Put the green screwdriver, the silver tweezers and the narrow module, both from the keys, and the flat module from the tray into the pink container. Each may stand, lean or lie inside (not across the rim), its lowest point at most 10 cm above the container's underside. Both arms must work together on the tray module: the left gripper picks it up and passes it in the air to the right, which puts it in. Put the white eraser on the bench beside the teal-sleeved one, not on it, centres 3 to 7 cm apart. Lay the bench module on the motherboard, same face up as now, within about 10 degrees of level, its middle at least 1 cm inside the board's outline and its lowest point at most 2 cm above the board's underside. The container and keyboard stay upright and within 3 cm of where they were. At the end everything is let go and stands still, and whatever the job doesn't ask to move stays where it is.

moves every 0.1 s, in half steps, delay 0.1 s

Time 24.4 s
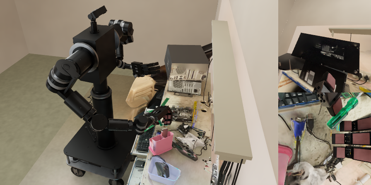C534 R548820610494566575600500509021e437762542 L534780752574560469444580521122e459745845

R503490497e497504503
Re496504508
hold
hold
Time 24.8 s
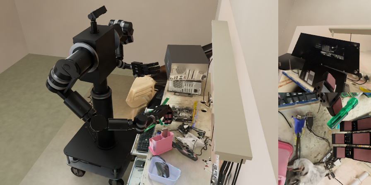C534 R549818609494566575600499509021e437762541 L534780752574560469444580521122e459745845

hold
R498494494495500498500
R498488490490500495500
R496478478479498491500
R495466470472496487500
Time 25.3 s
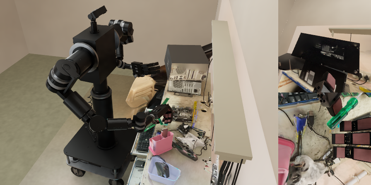C534 R548815608495571570600497509021e435761537 L534780752574560469444580521122e459745845

R493460464468494482500
R494458462465494481500e483494460
R494458462464496484500e481498473
R495458463466496483500
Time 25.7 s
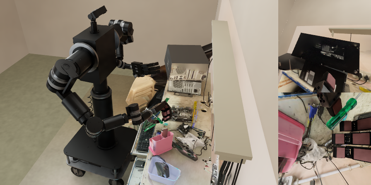C534 R547807600502586550598489514021e433759527 L534780752574560469444580521122e459745845

R495458463466496483500
R495460463466496483500e480510499
R495456463465494481500e474522512
R492456462465496481500
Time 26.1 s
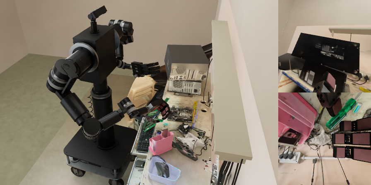C534 R546798592513596526596481522021e430759523 L534780752574560469444580521122e459745845

R492448456458496479500
R491442452453496477500
R491438448450494474500e485508499
R490438446448494475500e484508497
